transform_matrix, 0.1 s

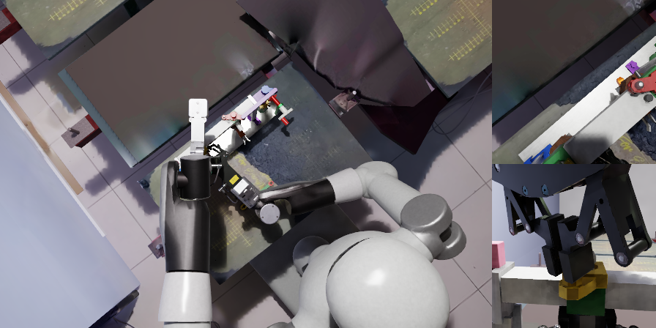R 506 77 170, 97 12 19, 12 -99 1, 28. L 477 87 232, 21 -14 -97, -62 -78 -3, 6. Camera 329 67 1302, 6 -5 -100, -63 -77 0
right matrix: -0.190 0.120 0.974 0.506 -0.015 -0.993 0.120 0.077 0.982 0.008 0.190 0.170; gripper: 0.028
left matrix: 0.755 -0.619 0.214 0.477 -0.604 -0.785 -0.137 0.087 0.253 -0.026 -0.967 0.232; gripper: 0.006

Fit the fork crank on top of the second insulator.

right gripper: 0.000
left matrix: 0.755 -0.619 0.215 0.477 -0.605 -0.785 -0.137 0.087 0.253 -0.026 -0.967 0.232; gripper: 0.000
